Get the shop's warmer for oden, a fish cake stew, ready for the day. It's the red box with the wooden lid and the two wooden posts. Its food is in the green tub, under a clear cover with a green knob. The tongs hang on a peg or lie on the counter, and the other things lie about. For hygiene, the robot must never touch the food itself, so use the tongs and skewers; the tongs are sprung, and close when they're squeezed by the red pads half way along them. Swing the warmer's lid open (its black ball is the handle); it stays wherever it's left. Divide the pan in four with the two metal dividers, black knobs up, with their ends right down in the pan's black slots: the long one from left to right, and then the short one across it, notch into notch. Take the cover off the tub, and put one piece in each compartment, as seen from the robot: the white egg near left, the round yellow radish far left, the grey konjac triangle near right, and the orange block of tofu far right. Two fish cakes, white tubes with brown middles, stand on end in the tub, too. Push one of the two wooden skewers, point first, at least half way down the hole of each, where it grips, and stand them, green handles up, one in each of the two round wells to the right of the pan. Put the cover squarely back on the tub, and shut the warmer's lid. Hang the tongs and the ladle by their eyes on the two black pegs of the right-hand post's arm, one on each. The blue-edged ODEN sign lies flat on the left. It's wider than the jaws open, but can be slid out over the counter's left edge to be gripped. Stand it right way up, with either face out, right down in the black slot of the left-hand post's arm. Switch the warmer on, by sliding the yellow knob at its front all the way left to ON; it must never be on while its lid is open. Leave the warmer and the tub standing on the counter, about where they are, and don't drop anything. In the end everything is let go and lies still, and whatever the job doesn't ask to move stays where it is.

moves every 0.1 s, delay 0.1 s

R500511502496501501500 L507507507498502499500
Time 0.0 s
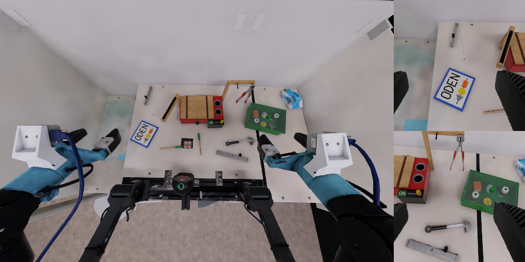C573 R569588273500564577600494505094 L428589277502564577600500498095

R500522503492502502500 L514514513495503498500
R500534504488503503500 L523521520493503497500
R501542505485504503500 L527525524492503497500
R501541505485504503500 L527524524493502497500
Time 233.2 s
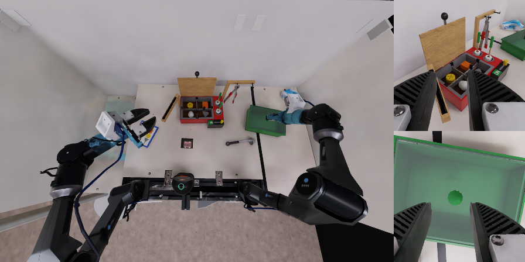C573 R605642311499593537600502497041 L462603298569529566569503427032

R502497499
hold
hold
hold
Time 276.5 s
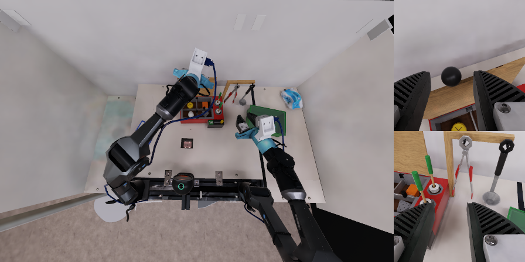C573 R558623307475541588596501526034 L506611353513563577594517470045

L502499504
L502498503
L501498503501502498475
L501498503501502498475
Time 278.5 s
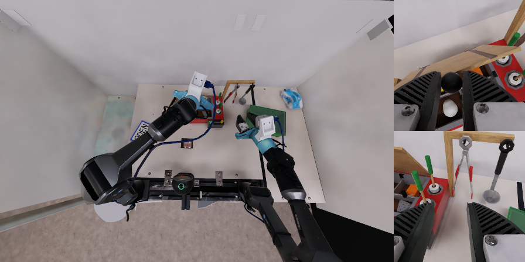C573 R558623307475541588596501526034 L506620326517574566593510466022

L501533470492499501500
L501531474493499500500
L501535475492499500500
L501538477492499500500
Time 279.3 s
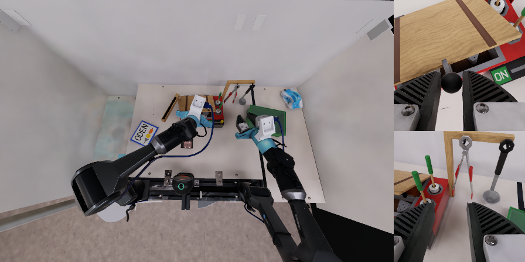C573 R558623307475541588596501526034 L507638312517582555593505464022

L500535491494499501500
L500531494495499501500
L500527496495499501500
L500523497496499501500
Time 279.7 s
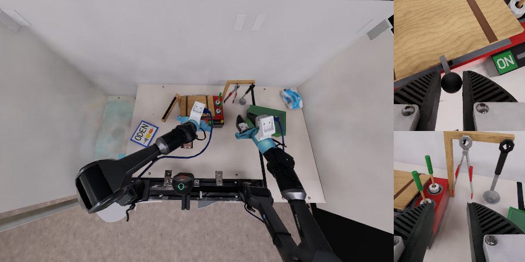C573 R558623307475541588596501526034 L507647309516585550593503464022

L500520498496499500500
L500516499497499500500
L500514500
L500513500
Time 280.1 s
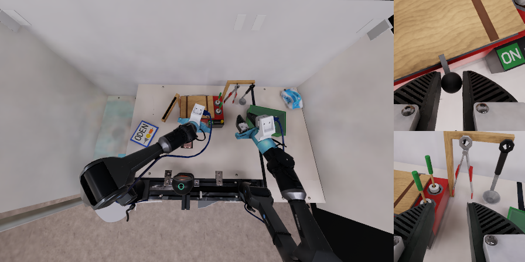C573 R558623307475541588596501526034 L507651309516586548593502464022

L500513500498499500500
L500513500
L500511500498499500500
L500508500
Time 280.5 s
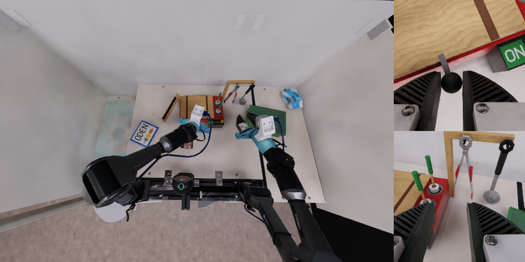C573 R558623307475541588596501526034 L507654308517586547593502464022

L500507500
L500507500
L500507500
L500507500498499501519
L500507500498499501519
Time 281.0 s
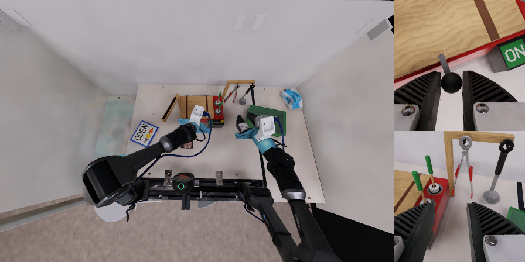C573 R558623307475541588596501526034 L507655309517587547593501464029

L499506500498499501511
L499502501
hold
L500498501
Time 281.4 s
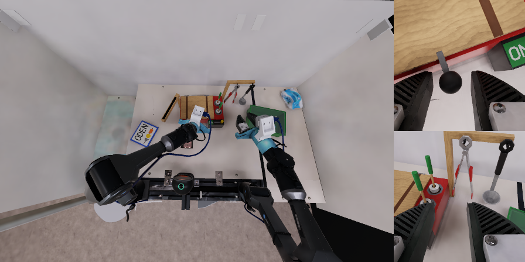C573 R558623307475541588596501526035 L507657308516587546594501465040

hold
hold
hold
hold
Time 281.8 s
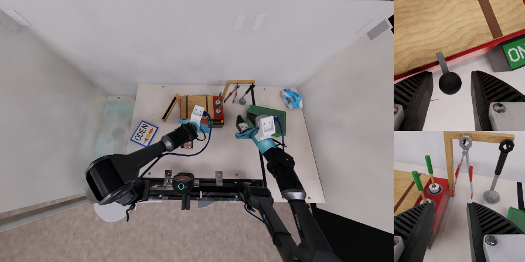C573 R558623307475541588596501526034 L507656308516588546594501466040

hold
R498505500501499501500 L498490495
R497509500501498502500 L497481489
R493516500502497504500 L493476485499496498500
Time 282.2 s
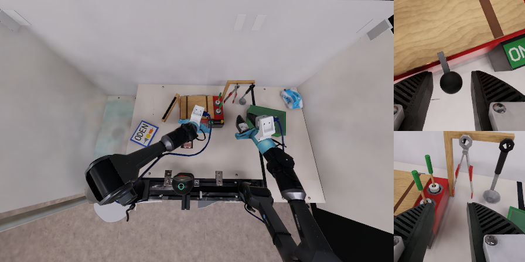C573 R558624306476540588596501526035 L506655308515588546594502466040

R489520500502497506500 L491474483498492495500
R486522500502498506500 L484478481495487492500
R486520501503500505500 L476484480493482491500
R485517501502501503500 L469493480491479491500
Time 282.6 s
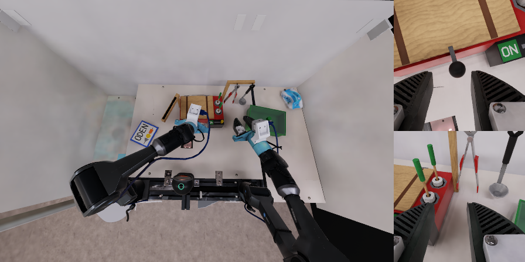C573 R555632305473539588596505528034 L503646304517587546597495475040

R485515501502503503500 L465499482491477492500
R486513500501504502500 L463504484491476492500
R488513500500505501500 L463507485491476492500
R489511499500505500500 L463509485491476492500
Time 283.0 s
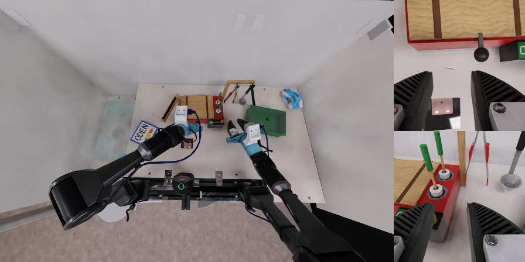C573 R550637304474539588597507525035 L492645300514590542599485500040

R490510499499506500500 L464510485491477493500
R491509499498506499500 L464511485492477493500
R492508499497507499500 L464511485492476493500
R492508499496507498500 L464512485493476493500
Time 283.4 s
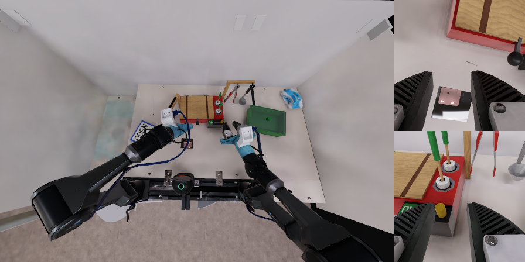C573 R545641302478543588598507521034 L481647297511592538594479525040

R492506500496508497500 L465511485493476493500
R492503503495509496500 L466512485494476493500
R493503504494509496500 L467512485494476492500
R494505509492511494500 L467512486495476492500
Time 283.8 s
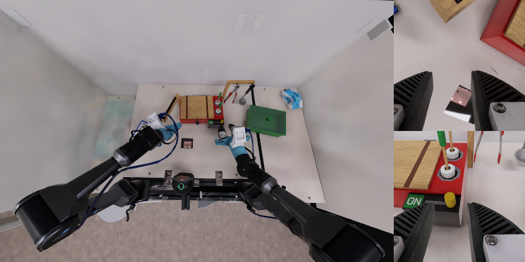C573 R541644301485550585599506514034 L469650293507594535583475550040

R495507512490512493500 L469511487495476492500
R499505511493510494500 L470511490496476493500
R503503507497506496500 L471511491497476493500
R504501504500504498500 L473510496497476493500
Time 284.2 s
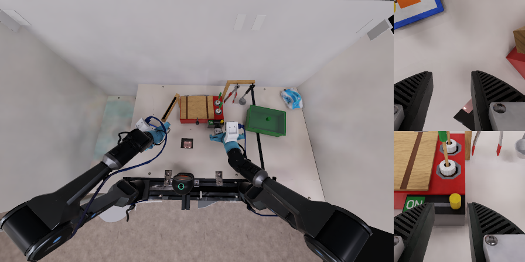C573 R539646304495558581600502505035 L459652290505595532566473570040

R503499503501502498500 L475510499497476493500
R503499503 L477510505498476493500
R503499503 L479510508498476493500
R502499503 L485511512498477493500
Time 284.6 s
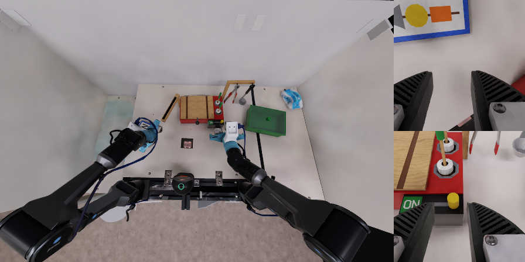C573 R539646304496558582600501504035 L450654292503595531543470585040

R501499502 L490513514497479493500
L494510514498483494500
L499508514499486495500
L502508511499489496500
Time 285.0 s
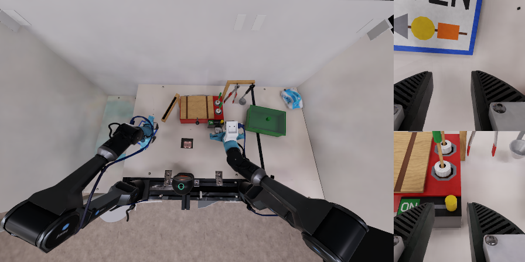C573 R539646305497557582600501503035 L447657296502596529525471593040

L504508509499490496500
L504508508499492497500
L503508508499492497500
L503508507499492497500
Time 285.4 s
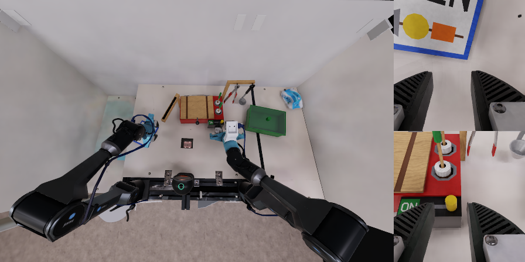C573 R539646305497557582600501503035 L448659299501596528517472595040

L503507506499493497500
L502505504499495498500
L502503502500497498500
L501502501
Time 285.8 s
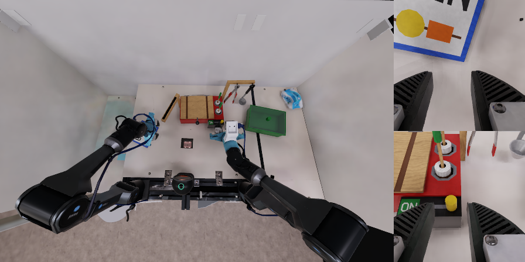C573 R539646305497557582600501503035 L448660301501596527513473595040

L501502500
L501502500
L501502500
L501502499
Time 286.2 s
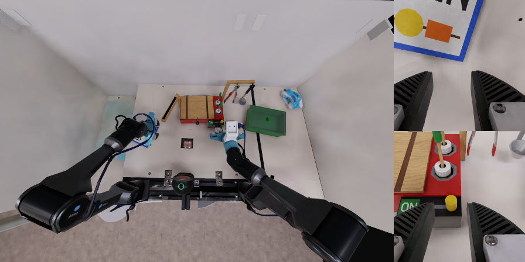C573 R539646305497557582600501503035 L448660301502596528512472595040

L500502499
L500502498
L499502498
L499502498
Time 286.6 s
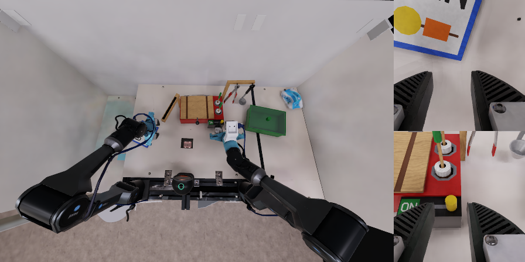C573 R539646305497557582600501503035 L448660301503596528510472595040

L499502498
L500502498
hold
hold
hold
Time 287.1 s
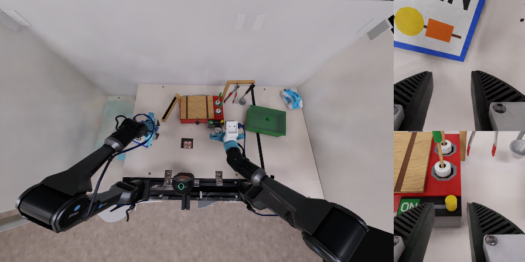C573 R539646305497557582600501503035 L448661301502596527510473596040

hold
R500503505
R500506511
R499508515
R498509516
R497509515
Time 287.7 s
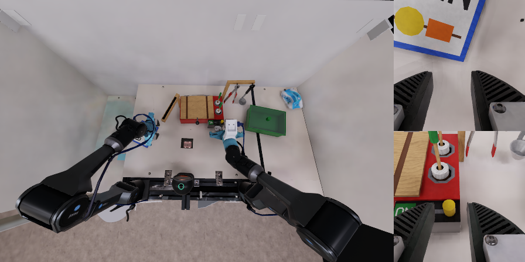C573 R540648309498557582600500502035 L448661301502596527510473596040

R497509514
R497506509
R498503504
R492502500
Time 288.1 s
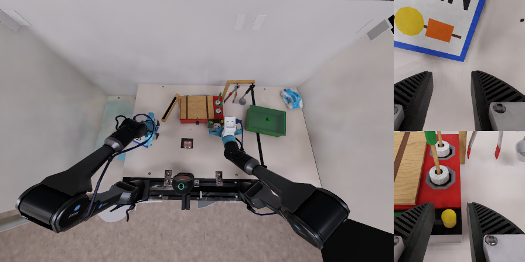C573 R539650312498557582600501502035 L448661301502596527510473596040

R485501499
R481501499
R481500499
R489500500
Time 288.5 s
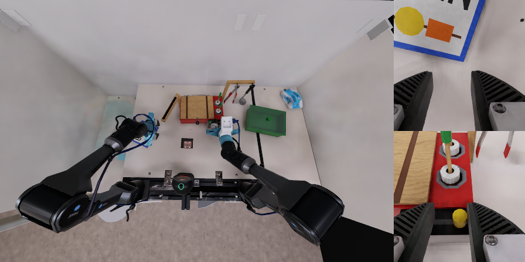C573 R534651312497557582600501503035 L448661301502596527510473596040

R489500500
R489499499
R487499499
R491499499
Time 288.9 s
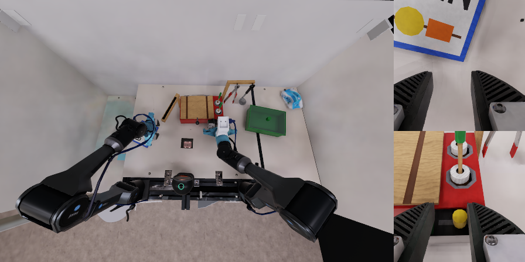C573 R531651312498557582600501502035 L448661301502596527510473596040

R491499500
R491499500
R490499499
R489499499
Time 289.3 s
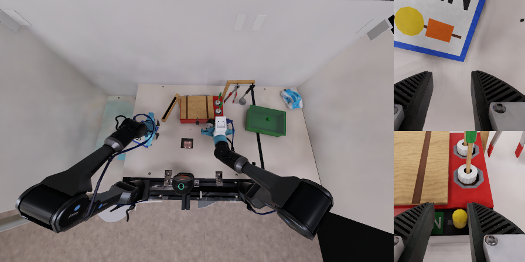C573 R529651312498557582600501502035 L448661301502596527510473596040

R492499499
R494499500
R497499500
R497499500
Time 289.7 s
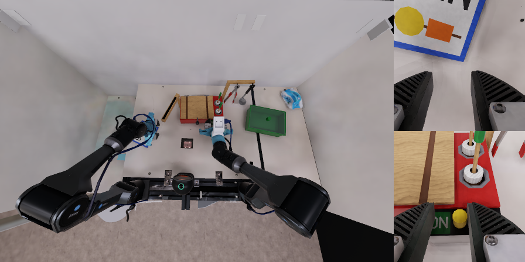C573 R527651312498557582600501502035 L448661301502596527510473596040

R497499500
R497499500
R497499500
R497499500
R498499500
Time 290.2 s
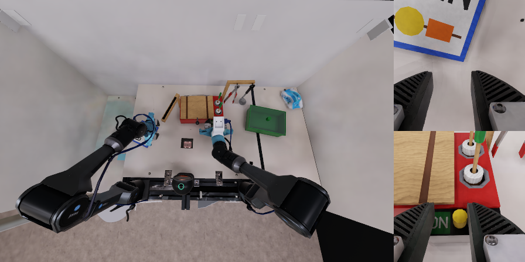C573 R527651312498557582600500502035 L448661301502596527510473596040

R498499500
R498500500
R498499500
R498500500
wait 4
R502494491 L501506501
R505488483 L503512503
R507483476501498501500 L502517502
R508482473 L501518502
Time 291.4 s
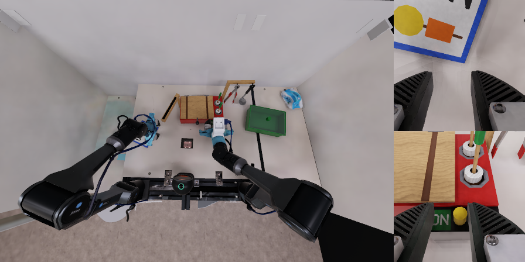C573 R527647309496557582600501504036 L449664301503596527509473596040

R505476474504495501500 L501512501
R505473475506493500500 L500505502
R508480483506495499500
R506478485507495499500
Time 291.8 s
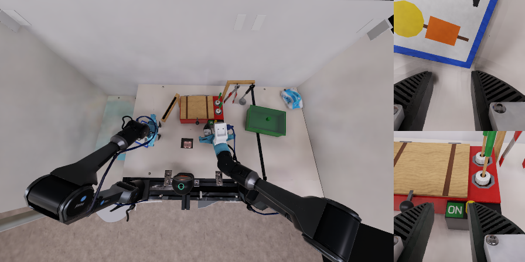C573 R523638301485551585599503515036 L449667301503596527509473596040

R504474484508494500500
R502471484509493500500
R501469484509492500500 L492500504
R500469483510491500500 L485500506
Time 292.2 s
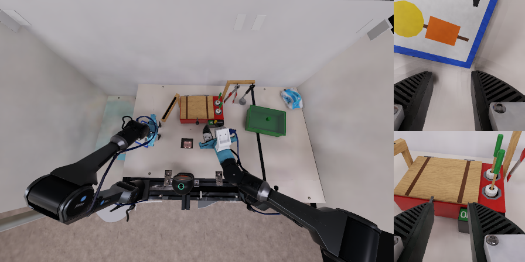C573 R520627295475542587596504526036 L449667301503596527509473596040

R500471484509492500500 L482500507
R500471484510492500500 L479500506
R500470484511492500500 L477500506
R501475486509493500500 L479500505
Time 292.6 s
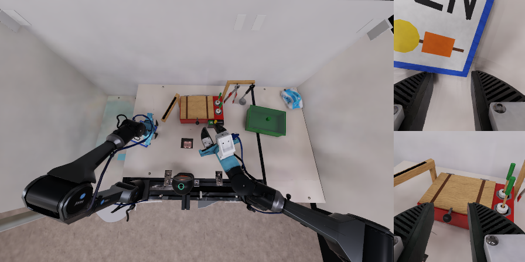C573 R516616289462531587592503539036 L442667303503596528509472596040

R505487492506497499500 L475500507
R508497498 L471500509
R510503502 L467500510
R511504503500503498500 L466500511
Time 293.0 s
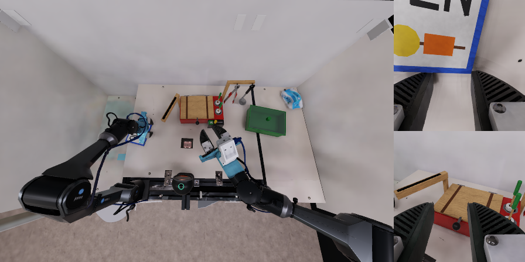C573 R514611286457527586590502544036 L434667306503596528508472596040

R511505503500503499500 L469500510
R510505502500503499500 L473500508
R509505502 L483500505
R507503502 L492500502
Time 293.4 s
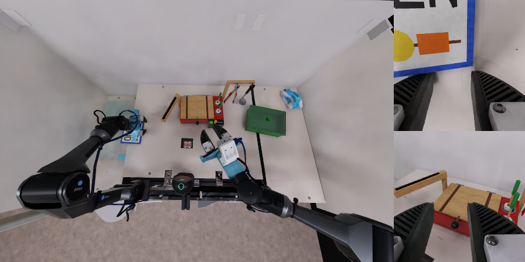C573 R516612286458527587590500544036 L425667309503596528509472595040

R504501502 L497501500
R502501501
hold
hold
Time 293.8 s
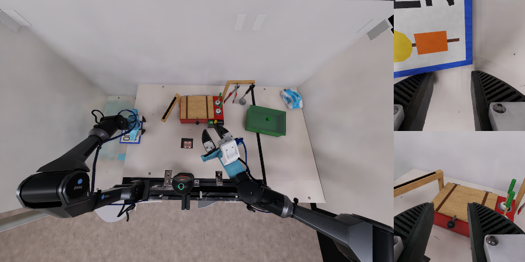C573 R517612287459527587591500542036 L425667309503596528509472595040

L499494499
L500489499
L501487499
L502484501
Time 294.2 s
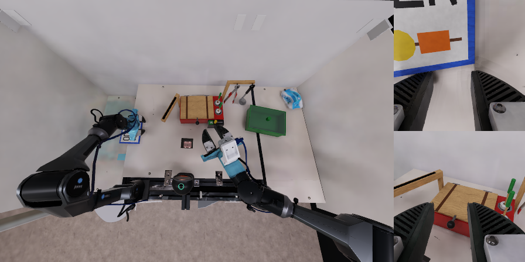C573 R517612287459527587591500542036 L425667308503597525510475596040

L502482503
L502482503
L502482503
L502483502
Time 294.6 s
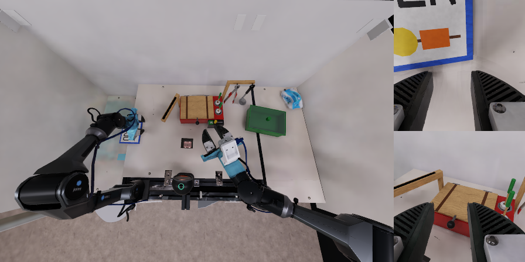C573 R517612287459527587591500542036 L425664308504597525510475596040

L502483503
L502486503
L502488503
L503490503
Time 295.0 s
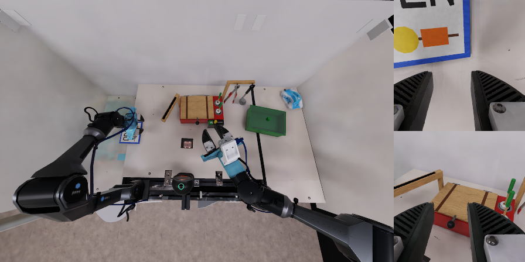C573 R517612287459527587591500542036 L425662308503597525510475596040

L503491503
L502491503
L502491503
L502493503
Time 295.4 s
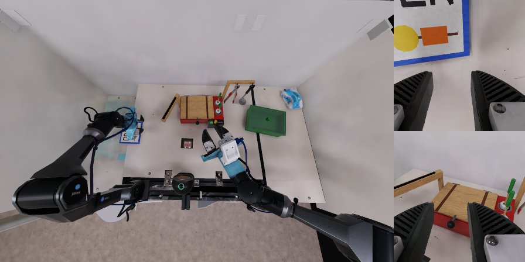C573 R517612287459527587591500542036 L425660308503597526510474596040

L501496501
L501498500
hold
hold
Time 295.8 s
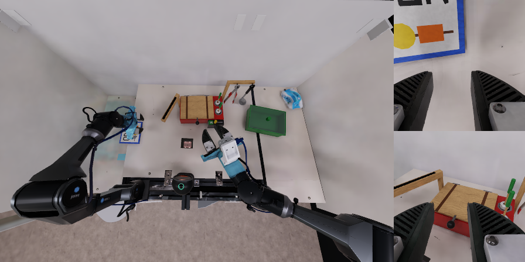C573 R517612287459527587591500542036 L425659308503596527510473596040

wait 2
L490498500502499504500
L481496500505498507500
L468495499510497511500
L459496498513496514500
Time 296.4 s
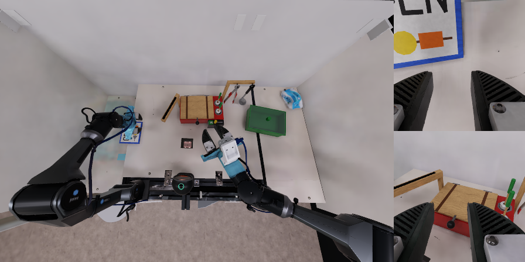C573 R517612287459527587591500542036 L421657308497595531511469595040

L466498499510497512500
L464498500511497511500
L461498499512498511500
L461499498512498510500
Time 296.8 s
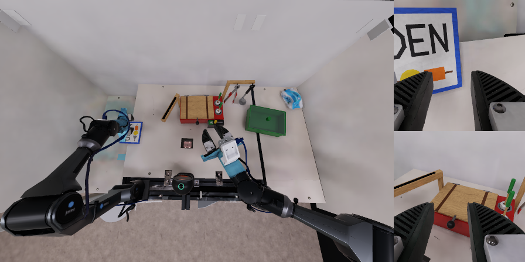C573 R517612287459527587591500542036 L409656308483589542512459591040

L460499498514498508500
L459499498516499507500
L460499498516499506500
L461504496517500505500
